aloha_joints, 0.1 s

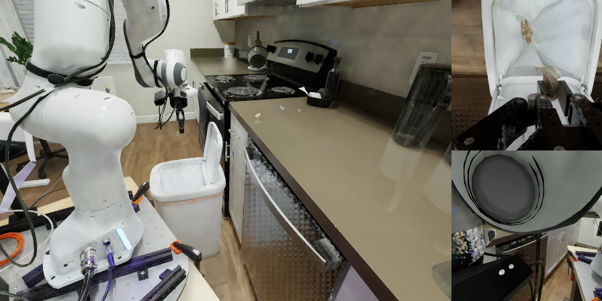R joints 30 21 12 -125 -6 146 72, 414 380 -70, -1 1 -100, 42 91 1, 18. Camera -23 -494 352, 55 68 -49, 78 -63 0
[0.525, 0.359, 0.212, -2.183, -0.113, 2.541, 1.253, 0.20]

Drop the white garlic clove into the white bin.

[0.595, 0.603, 0.134, -2.100, -0.203, 2.701, 1.338, 0.00]
